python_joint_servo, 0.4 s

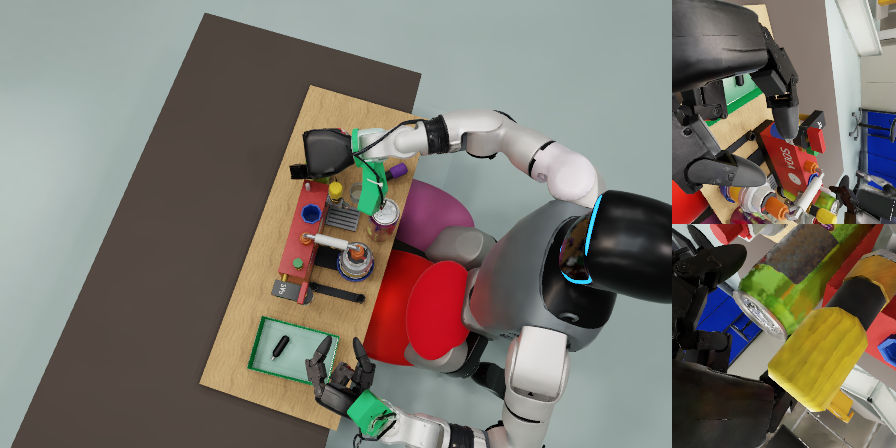R joints -54 -32 52 28 -55 3 8, 429 -104 148, 39 -31 -87, 63 77 1, 70, tips -3 43 135, -5 125 129, -42 41 60. L joints 18 43 18 -19 -46 25 -10, 264 203 212, 31 -95 -8, -95 -31 0, 34, tips 3 -64 131, 0 -106 126, -42 -41 59. Camera 259 236 1110, 9 -24 -97, -93 -36 0
right.servo_j([-0.936, -0.556, 0.909, 0.486, -0.955, 0.045, 0.144])
right.gripper.move(0.070)
right.move_thumb(-0.003, 0.043, 0.135)
right.move_index(-0.005, 0.125, 0.129)
right.move_middle(-0.042, 0.041, 0.060)
left.servo_j([0.319, 0.746, 0.311, -0.325, -0.806, 0.444, -0.169])
left.gripper.move(0.034)
left.move_thumb(0.003, -0.064, 0.131)
left.move_index(0.000, -0.106, 0.126)
left.move_middle(-0.042, -0.041, 0.059)

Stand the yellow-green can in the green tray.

right.servo_j([-0.931, -0.554, 0.919, 0.494, -0.956, 0.037, 0.135])
right.gripper.move(0.077)
right.move_thumb(-0.002, 0.044, 0.135)
right.move_index(-0.005, 0.124, 0.129)
left.gripper.move(0.041)
left.move_index(0.000, -0.105, 0.126)
